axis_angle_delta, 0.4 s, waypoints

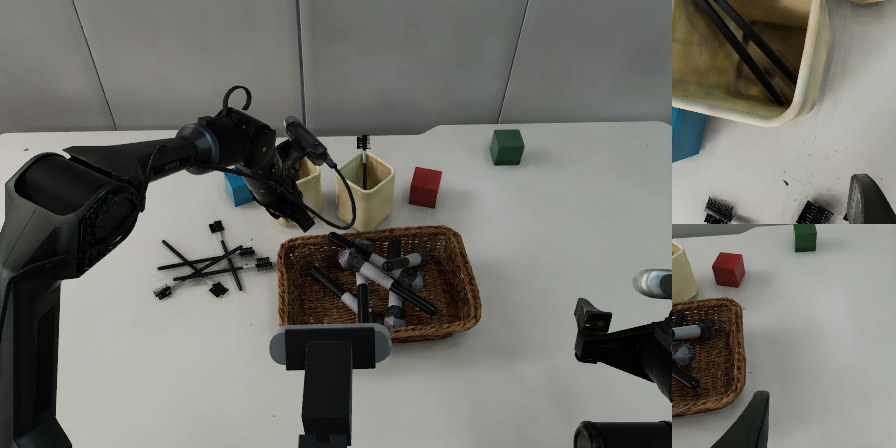R 108 -320 288, 86 -4 -51, -8 -100 -5, 101. L 425 64 124, 35 -15 -92, -76 -62 -19, 20. Camera -240 -1 834, 66 -2 -75, -3 -100 0

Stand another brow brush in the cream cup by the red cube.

right position: 0.0 0.0 0.0; rotation: -0.79 -0.30 -0.53 0.1
left position: -3.3 6.4 -5.6; rotation: 0.38 0.55 -0.74 31.9; gripper: 1.9
